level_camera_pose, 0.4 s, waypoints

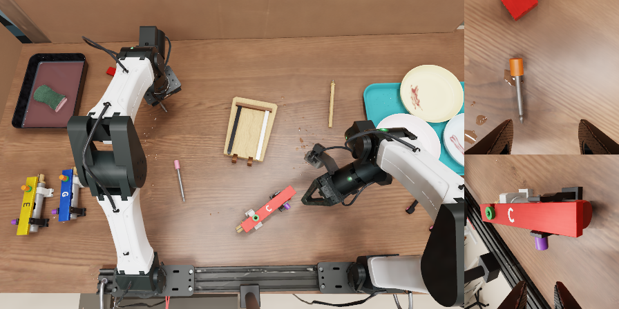R 168 693 121, -64 71 -29, 60 70 38, 20. L -218 730 442, -9 96 25, 84 -6 53, 45. Camera 795, -2 95 32, 100 3 0
R542673280436571471560570538020 L445682360491596525584494553045

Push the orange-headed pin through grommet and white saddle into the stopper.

R542673280436571471560570538019 L438682363482595526581499559045
